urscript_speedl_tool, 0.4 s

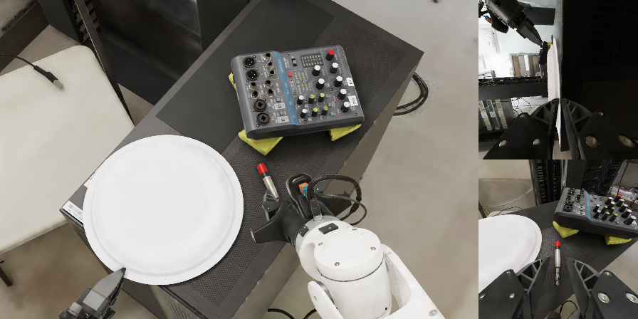R 65 853 347, -28 65 71, 92 -2 38, 28. L -186 898 234, 49 11 86, -4 99 -10, 3. Camera 902, 0 90 43, 100 0 0

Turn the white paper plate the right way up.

speedl(in_tool([0.000, 0.000, 0.000, 0.00, 0.00, 0.00]), a=5) # right
rq_move(169) # right
speedl(in_tool([0.000, -0.039, -0.003, 0.00, 0.00, 0.00]), a=5) # left
rq_move(255) # left
